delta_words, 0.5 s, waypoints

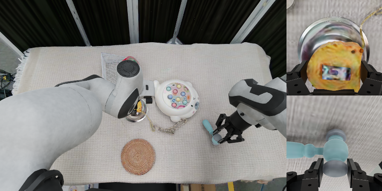R 329 776 121, -40 84 -37, 34 -24 -91, 32. L -48 776 270, 0 100 0, 4 0 -100, 66. Camera 850, -1 93 38, 100 1 0

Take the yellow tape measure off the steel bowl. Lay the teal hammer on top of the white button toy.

R left 22 up 56 away 19 tipaway 3 cw 1 tipright 9 close 31 L left 33 up 76 away 10 ccw 5 close 40
